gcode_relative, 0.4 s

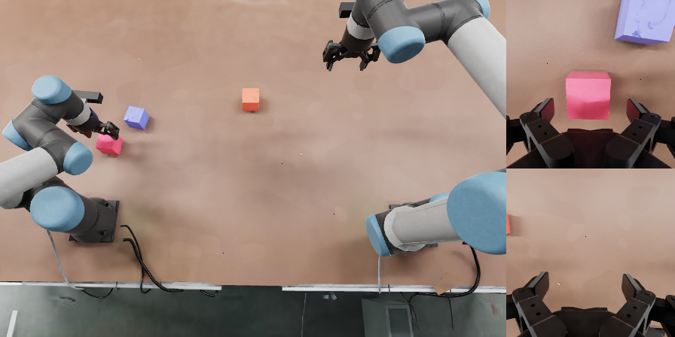R 411 -265 287, 0 0 -100, 2 -100 0, 85. L 274 510 91, 0 0 -100, -8 -100 0, 85. Camera -158 -18 1060, 32 2 -95, 2 -100 -1

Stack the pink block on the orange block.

T1 G91 G1 X0.0 Y0.0 Z0.0 A0.0 B0.0 C0.0 S84.7
T2 G91 G1 X0.9 Y1.2 Z-3.7 A0.1 B-0.1 C-0.4 S85.0
